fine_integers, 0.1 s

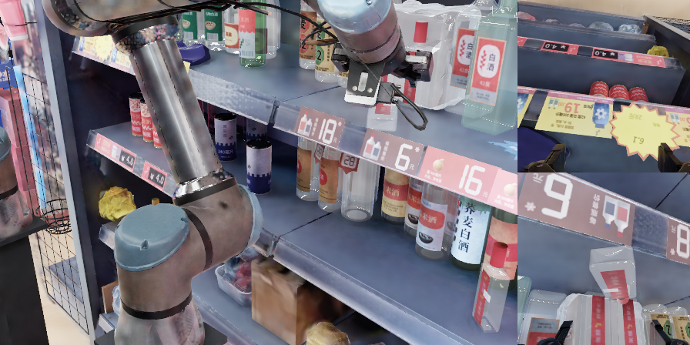R 337 -503 728, 82 26 -51, -30 95 1, 74. L 368 361 730, 50 -2 -87, 0 100 -3, 88. Camera -454 -932 947, 68 61 -40, 67 -75 0
33733,-50274,72771,-3086,20870,1951,7400,36765,36119,72961,-116,26179,-357,8758

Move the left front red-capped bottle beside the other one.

34235,-49820,71681,-3942,21648,2126,7389,36767,36120,72963,-116,26178,-356,8760
